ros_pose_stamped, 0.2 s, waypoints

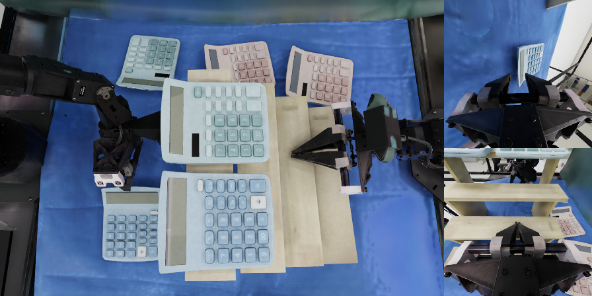R -17 -116 129, -2 92 -40, 100 3 1, 0. L -52 216 62, -56 0 -83, -83 -1 56, 36. Camera -142 5 680, 24 4 -97, 1 -100 -4
right_pose: {position: {x: -0.0171, y: -0.1157, z: 0.1292}, orientation: {x: -0.582, y: -0.602, z: -0.384, w: 0.389}}
right_gripper: {position: 0.0000}
left_pose: {position: {x: -0.0519, y: 0.2164, z: 0.0615}, orientation: {x: 0.679, y: -0.673, z: -0.208, w: 0.205}}
left_gripper: {position: 0.0361}

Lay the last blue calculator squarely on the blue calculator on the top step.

right_pose: {position: {x: -0.0190, y: -0.1180, z: 0.1247}, orientation: {x: -0.585, y: -0.605, z: -0.378, w: 0.385}}
left_pose: {position: {x: -0.0696, y: 0.2161, z: 0.0438}, orientation: {x: 0.678, y: -0.674, z: -0.211, w: 0.205}}
left_gripper: {position: 0.0359}
